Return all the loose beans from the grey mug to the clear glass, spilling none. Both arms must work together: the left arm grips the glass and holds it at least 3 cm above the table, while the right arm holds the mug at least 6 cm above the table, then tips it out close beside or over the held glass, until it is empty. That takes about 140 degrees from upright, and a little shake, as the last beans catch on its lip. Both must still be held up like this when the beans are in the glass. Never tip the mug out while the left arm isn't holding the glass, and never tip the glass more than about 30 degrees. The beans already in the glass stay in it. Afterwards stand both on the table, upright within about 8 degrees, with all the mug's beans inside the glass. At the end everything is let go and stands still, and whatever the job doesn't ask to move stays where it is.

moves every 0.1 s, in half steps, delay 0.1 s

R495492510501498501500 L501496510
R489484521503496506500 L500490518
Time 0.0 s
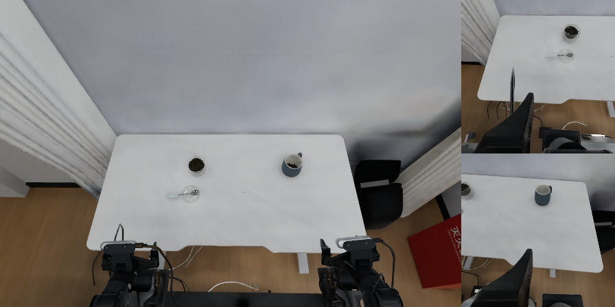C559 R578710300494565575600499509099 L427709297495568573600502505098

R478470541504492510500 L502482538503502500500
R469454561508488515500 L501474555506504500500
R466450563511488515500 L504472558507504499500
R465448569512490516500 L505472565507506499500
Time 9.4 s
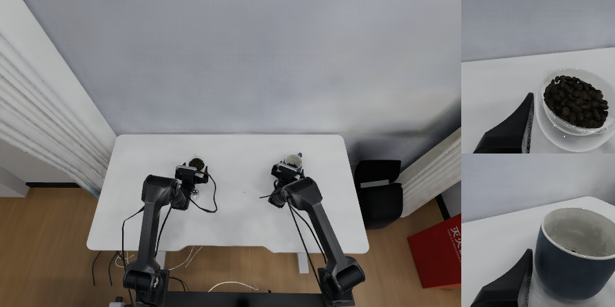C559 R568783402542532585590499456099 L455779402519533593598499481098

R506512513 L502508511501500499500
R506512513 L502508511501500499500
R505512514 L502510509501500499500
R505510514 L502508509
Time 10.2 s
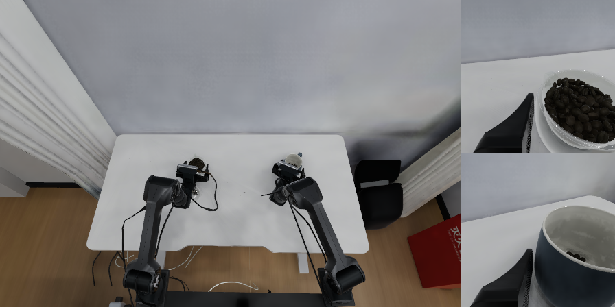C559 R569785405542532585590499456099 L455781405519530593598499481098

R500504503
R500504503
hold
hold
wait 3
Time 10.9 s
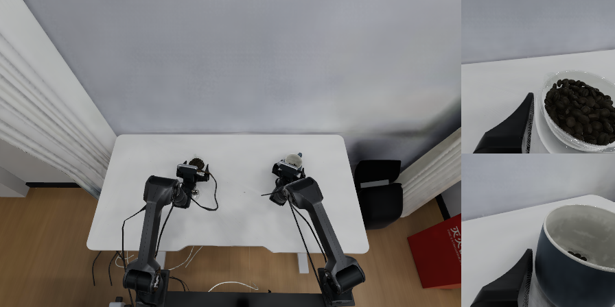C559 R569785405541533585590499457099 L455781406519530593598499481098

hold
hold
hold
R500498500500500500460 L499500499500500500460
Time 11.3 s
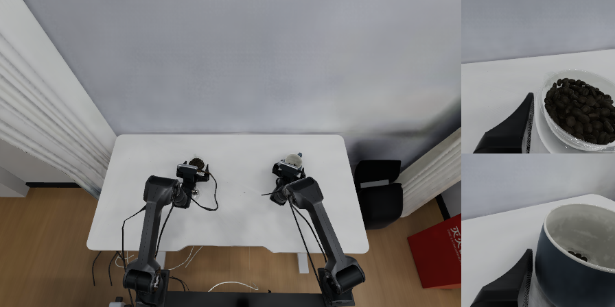C559 R569786405541534585590499457099 L455781405519531593598499481098

R500498500500500500460 L500500500500500500460
R500500500500500500460 L500500500500500500460
R500500500500500500460 L500500500500500500460
R500498500500500500460 L500500500500500500460
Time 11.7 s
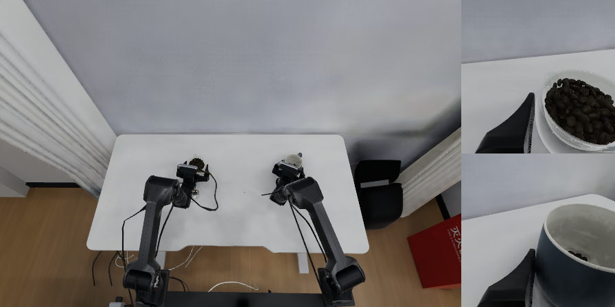C559 R569786405541534585590499457093 L455781405519531593598499481097

R500486500 L501494499
R500472500 L501486499
R496442501500496500490 L506470497500502500490
R491412502501494499490 L510454496
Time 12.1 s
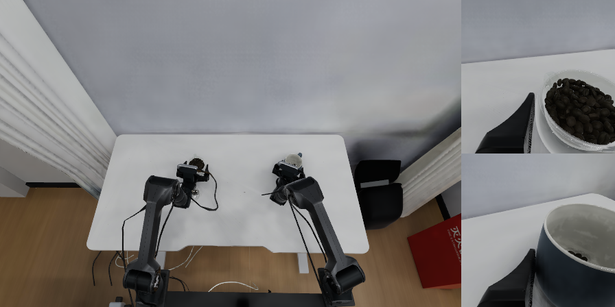C559 R569785405540536585591498458093 L455781405519531593598499481097

R483382508504482496490 L521438497503510500490
R472358517510470493490 L533422500507516499490
R469362520509462486490 L537422502510518496490
R469378520507460481490 L537430502510518496490
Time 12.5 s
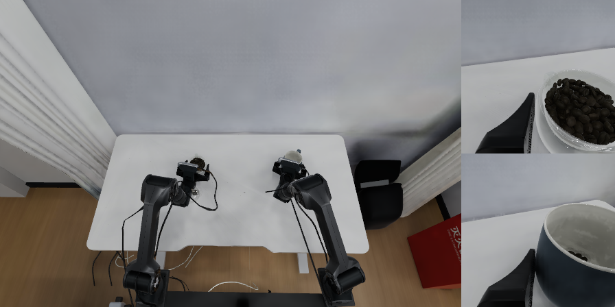C559 R566774404530540586595495469093 L457775404522534591597500476097

R469398517504460475490 L535440500510516496490
R472408514503462470490 L537446499507514496490
R470410514503462470490 L538446498507514496490
R470410514504464469490 L541446498509514495490
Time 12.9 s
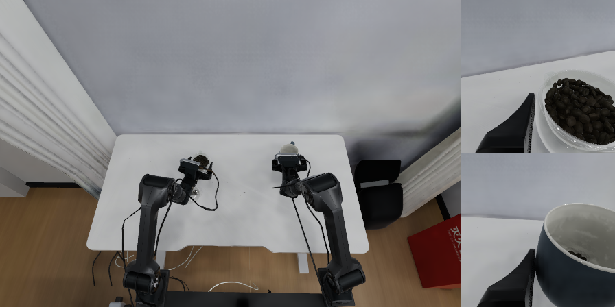C559 R561763405514542590598482493093 L462770404530533589595499469097

R468408515506464471490 L541446498509514495490
R465410515509464471490 L543446496509514495490
R465412515509462471490 L544448495509514495490
R465414515510462472490 L545448497509514495490
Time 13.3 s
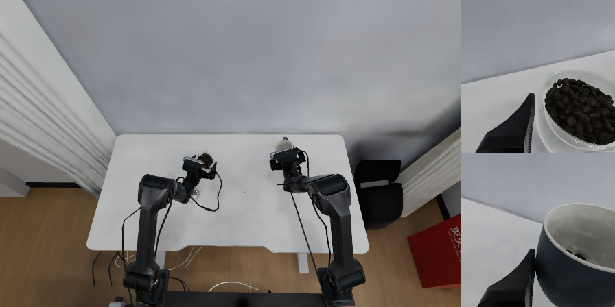C559 R556756406501545589593467516093 L468766403536532587593498462097

R464414514511462471490 L547450495509514495490
R462414515513464472490 L547450495509514495490
R459412518514464474490 L548450497509514495490
R458410522517462474490 L548450497509514495490
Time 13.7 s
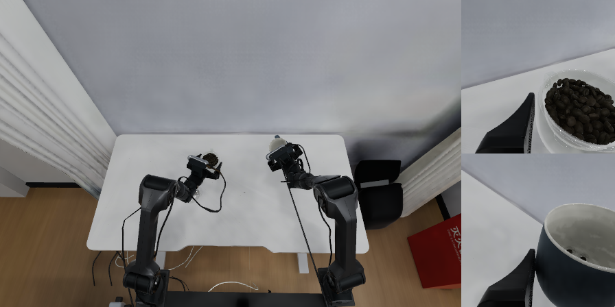C559 R550751406488549586581454538093 L474763401543532585590497456097

R458410522518462475490 L551450497509514495490
R458410522521462476490 L552448498510514493490
R458414522521462476490 L554446500510514493490
R455414522521462478490 L554446503512514492490
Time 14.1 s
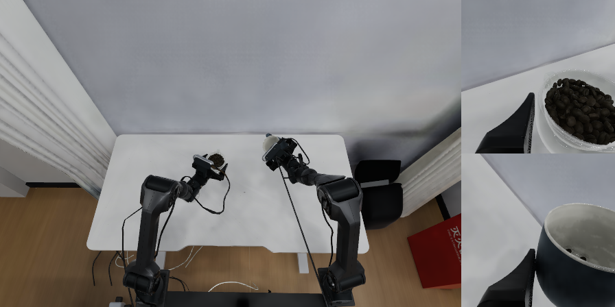C559 R544746406476552582561443554093 L481761399548532581586497450097

R454416520521462478490 L552448501512514492490
R452416519522462480490 L554448500512514492490
R452418519522462483490 L554450500510514493490
R452422519523462484490 L554450500510514493490
